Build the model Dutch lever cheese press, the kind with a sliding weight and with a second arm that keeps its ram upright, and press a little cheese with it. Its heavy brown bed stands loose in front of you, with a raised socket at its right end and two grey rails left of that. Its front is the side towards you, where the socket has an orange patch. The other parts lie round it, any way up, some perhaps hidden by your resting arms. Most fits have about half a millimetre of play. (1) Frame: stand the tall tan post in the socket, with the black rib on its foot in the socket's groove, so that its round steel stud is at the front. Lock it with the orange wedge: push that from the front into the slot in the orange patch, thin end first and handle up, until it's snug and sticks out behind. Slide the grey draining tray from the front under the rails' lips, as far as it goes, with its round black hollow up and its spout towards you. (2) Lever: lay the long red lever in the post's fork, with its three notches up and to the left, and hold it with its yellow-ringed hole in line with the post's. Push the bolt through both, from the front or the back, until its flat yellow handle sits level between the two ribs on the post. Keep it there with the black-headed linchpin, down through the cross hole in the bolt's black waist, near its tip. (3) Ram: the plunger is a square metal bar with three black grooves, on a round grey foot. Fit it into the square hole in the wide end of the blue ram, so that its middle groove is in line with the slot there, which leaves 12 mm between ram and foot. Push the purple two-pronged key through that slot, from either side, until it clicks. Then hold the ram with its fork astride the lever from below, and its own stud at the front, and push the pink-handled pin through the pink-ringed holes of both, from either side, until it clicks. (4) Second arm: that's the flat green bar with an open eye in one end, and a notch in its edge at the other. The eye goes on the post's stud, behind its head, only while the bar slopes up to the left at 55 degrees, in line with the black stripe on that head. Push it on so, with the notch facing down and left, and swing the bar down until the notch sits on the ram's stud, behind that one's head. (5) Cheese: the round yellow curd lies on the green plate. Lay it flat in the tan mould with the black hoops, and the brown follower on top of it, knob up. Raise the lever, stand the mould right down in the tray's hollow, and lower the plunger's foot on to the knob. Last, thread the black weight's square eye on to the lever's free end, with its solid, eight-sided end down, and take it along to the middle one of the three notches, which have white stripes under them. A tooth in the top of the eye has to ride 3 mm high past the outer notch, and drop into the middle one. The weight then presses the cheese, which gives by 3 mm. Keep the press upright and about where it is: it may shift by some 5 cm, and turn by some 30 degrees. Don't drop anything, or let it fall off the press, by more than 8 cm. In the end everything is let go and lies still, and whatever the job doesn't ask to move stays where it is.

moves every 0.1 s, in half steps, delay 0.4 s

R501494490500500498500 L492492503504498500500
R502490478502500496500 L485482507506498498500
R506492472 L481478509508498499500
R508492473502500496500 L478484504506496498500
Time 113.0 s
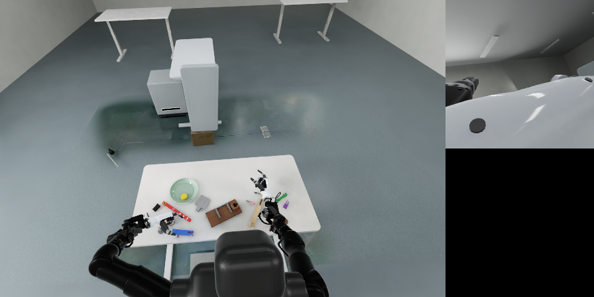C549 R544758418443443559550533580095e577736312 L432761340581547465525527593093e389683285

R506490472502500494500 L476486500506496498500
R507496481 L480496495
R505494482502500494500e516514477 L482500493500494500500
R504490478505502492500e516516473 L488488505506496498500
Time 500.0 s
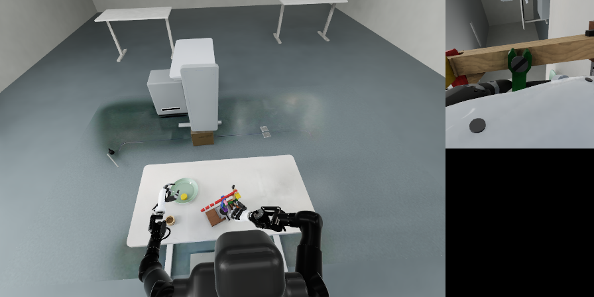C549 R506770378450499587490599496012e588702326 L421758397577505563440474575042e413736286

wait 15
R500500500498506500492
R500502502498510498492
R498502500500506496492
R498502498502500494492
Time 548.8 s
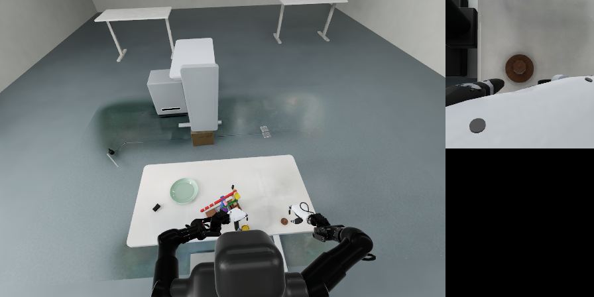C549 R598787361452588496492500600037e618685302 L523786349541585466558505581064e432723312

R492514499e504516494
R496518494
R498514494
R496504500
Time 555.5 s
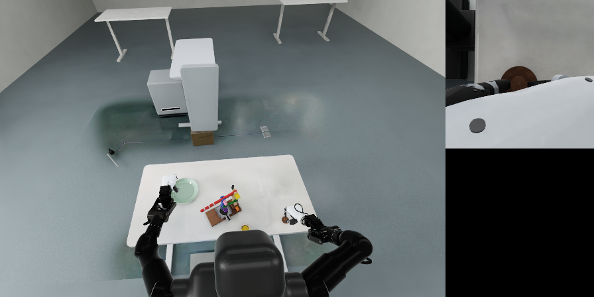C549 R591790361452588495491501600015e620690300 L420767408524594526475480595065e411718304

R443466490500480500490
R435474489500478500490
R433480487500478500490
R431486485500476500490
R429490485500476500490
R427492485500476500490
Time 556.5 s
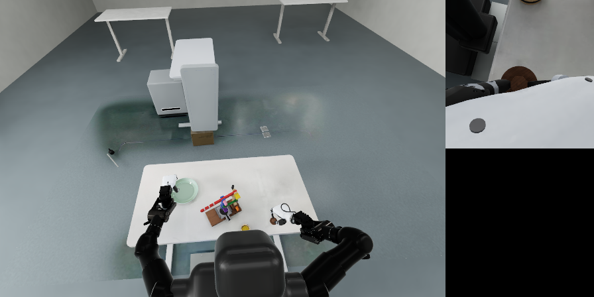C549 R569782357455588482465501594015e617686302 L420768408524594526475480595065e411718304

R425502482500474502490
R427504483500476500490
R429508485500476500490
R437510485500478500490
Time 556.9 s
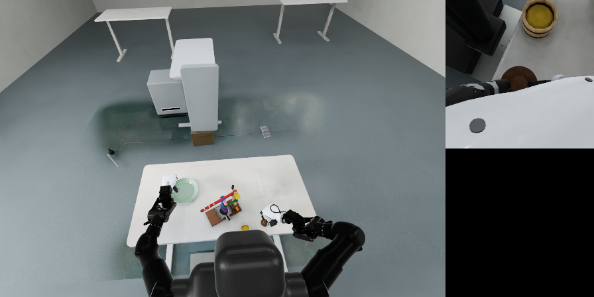C549 R554781354459588475449501586015e613686308 L420768408524594526475480595065e411718304

R449510486500482500490
R459510487500486500490
R477508490500492500490
R482512493500494498490
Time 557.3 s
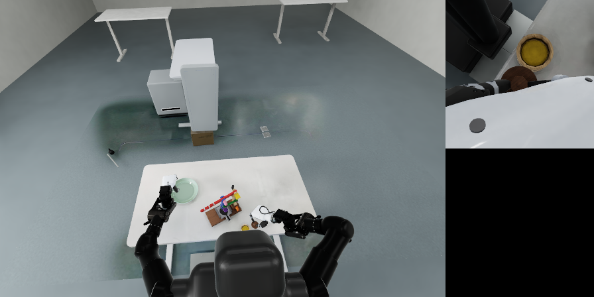C549 R540781352463588469436500577015e607688314 L420768408524594526475480595065e411718304

R484514495500494498490
R482514493498494500490
R486512493498494500490
R486512493
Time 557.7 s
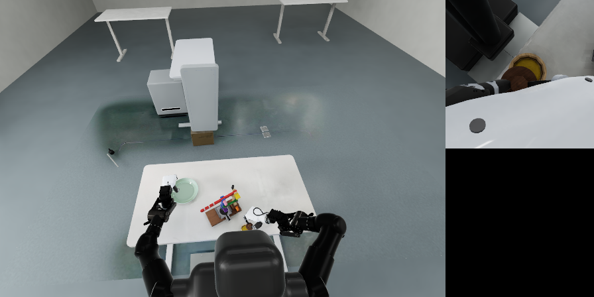C549 R533783350466588467430500571015e603690318 L420768408524594526475480595065e411718304

R486512493500496500490
R488512493
R488510495500496500490
R492506497
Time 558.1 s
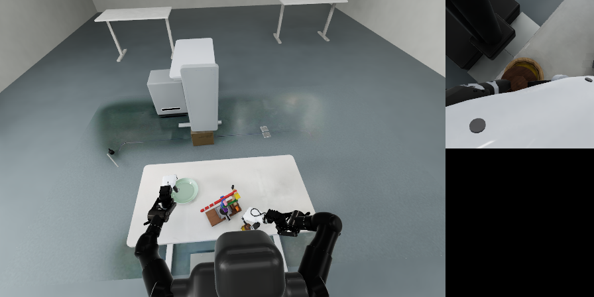C549 R531785350467588465428501569015e600691320 L420768408524594526475480595065e411718304

R496504496
R498504496
R498502496
hold
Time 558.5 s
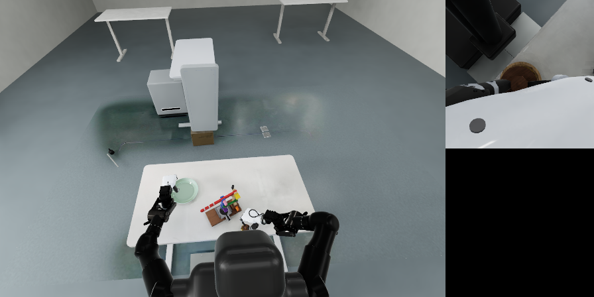C549 R529787350468588465426501567015e599693321 L420768408524594526475480595065e411718304

hold
R498506498500500502490
R498510500500500504490
R500512500
R500510500
R498508498
R500508500
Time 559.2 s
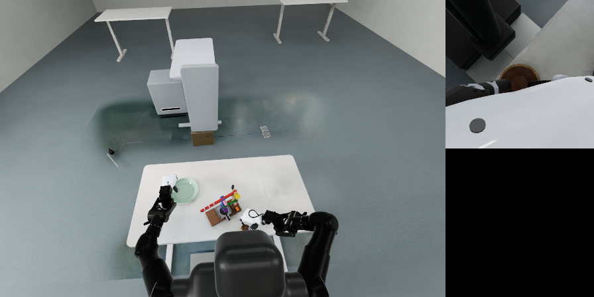C549 R528787349468588465426500567015e598694321 L420768408524594526475480595065e411718304

R500508500
R500508500
R500508498
R500510498
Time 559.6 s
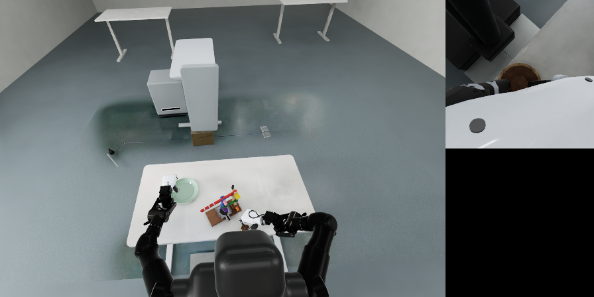C549 R528789349467587464426499567015e598695321 L420768408524594526475480595065e411718304

R500506500
hold
hold
hold
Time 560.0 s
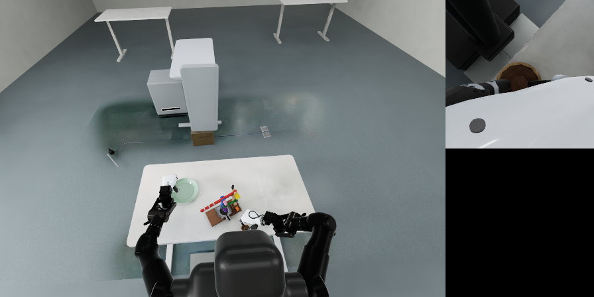C549 R528791349467587465426499567015e598696321 L420768408524594526475480595065e411718304

R500502500500500500514
hold
hold
R500500498500500500493
R500500500500500500493
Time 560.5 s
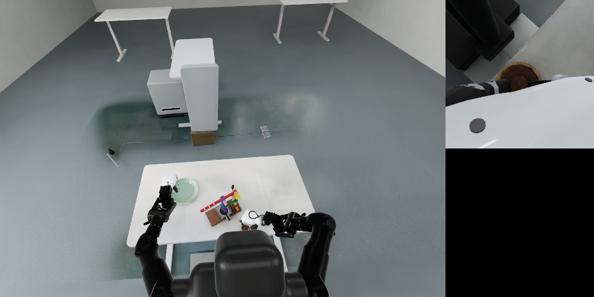C549 R528791349467587465426499567015e597697322 L420768408524594526475480595065e411718304

hold
hold
hold
hold
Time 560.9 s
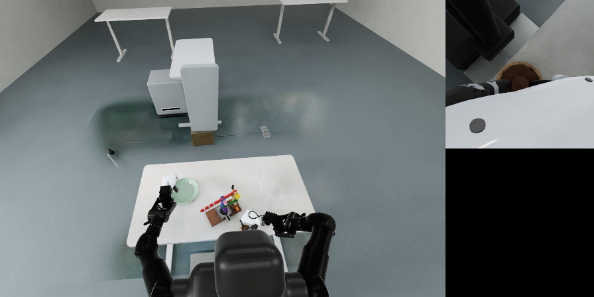C549 R528791349467587465426499567018e597697322 L420768408524594526475480595065e411718304

R500500500500500500509
R500500500500500500509
hold
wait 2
R500500500500500500522
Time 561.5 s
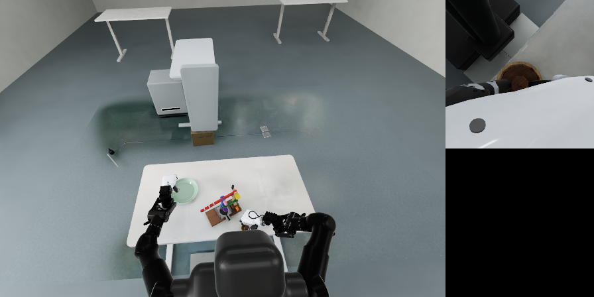C549 R528791349467587465426499567017e597697322 L420768408524594526475480595065e411718304

R500500500500500500522
R500500500500500500511
hold
hold
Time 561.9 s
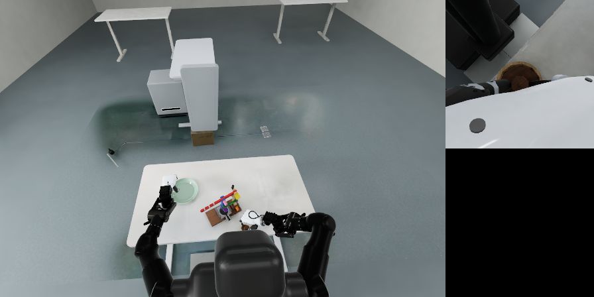C549 R528791349467587465426499567023e597697322 L420768408524594526475480595065e411718304

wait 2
R502496500
R504492502
R507482509
R511474513
R513470515
R511470515
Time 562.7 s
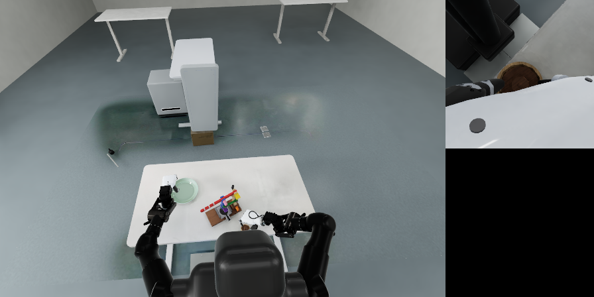C549 R528791349467587464426499567037e598696321 L420768408524594526475480595065e411718304

R511468515
R513464517
R518454521
R520446526
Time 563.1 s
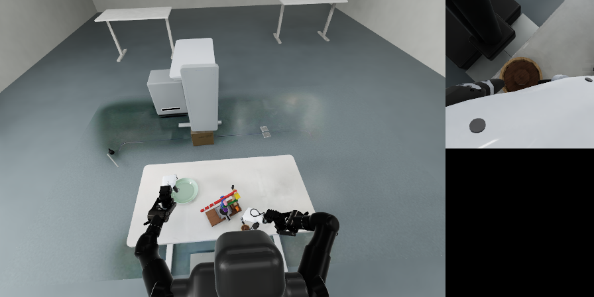C549 R530787351467587464426500567037e599693320 L420768408524594526475480595065e411718304

R513464519
R505486508
hold
hold
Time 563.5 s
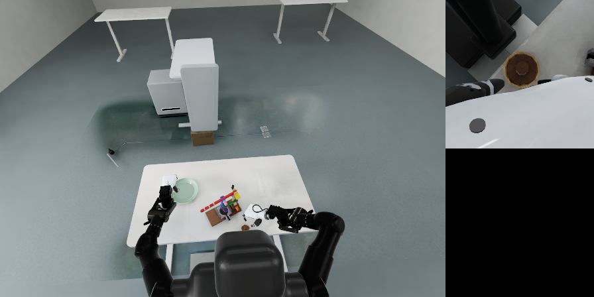C549 R533779354467587464426500567037e602689319 L420768408524594526475480595065e411718304

R517484539510508499500e509496493
R570442632534526499500e528488476
R646384719558548498500e547480455
R613414649540536499500e535486466
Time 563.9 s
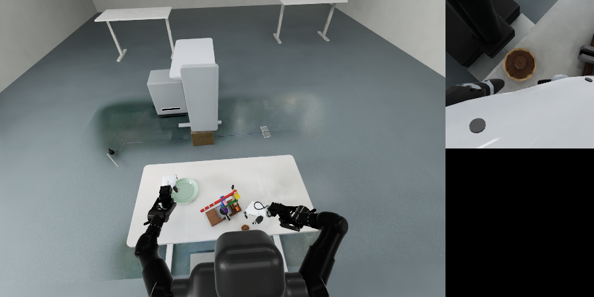C549 R534776355467587464426499567037e604686317 L420768408524594526475480595065e411718304

R644392635542540497500e535486460
R686358644552548496500e540486453
R678368614544544495500e535486455
R581446538516518497500e516494479
